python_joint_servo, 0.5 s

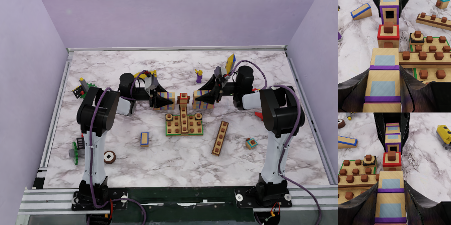R joints 8 122 62 51 -82 -8, 401 -80 102, 0 100 -3, 100 0 -3, 31. L joints -15 128 62 62 75 4, 403 35 74, 1 -100 -1, -100 -1 1, 31. Camera -166 52 944, 50 -1 -87, -1 -100 0
right.servo_j([0.140, 2.129, 1.075, 0.893, -1.435, -0.138])
right.gripper.move(0.031)
left.servo_j([-0.264, 2.232, 1.089, 1.075, 1.313, 0.070])
left.gripper.move(0.031)

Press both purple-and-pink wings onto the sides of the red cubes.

right.servo_j([0.140, 2.128, 1.082, 0.895, -1.433, -0.135])
right.gripper.move(0.000)
left.servo_j([-0.278, 2.245, 1.104, 1.059, 1.280, 0.085])
left.gripper.move(0.000)
